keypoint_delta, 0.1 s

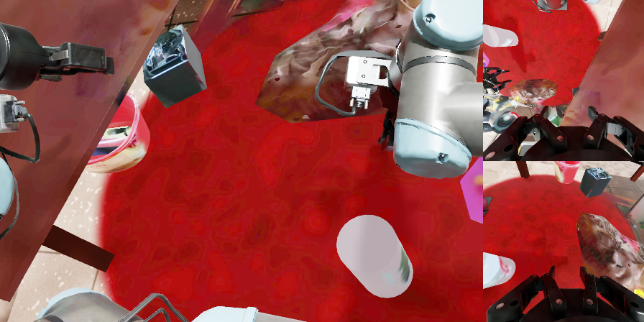R -76 748 449, -35 91 20, 24 -12 96, 58. L -437 458 460, 8 88 46, -99 0 17, 88. Camera 868, -35 81 47, 92 40 0

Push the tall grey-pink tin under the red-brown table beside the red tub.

R554506416500494475481506470
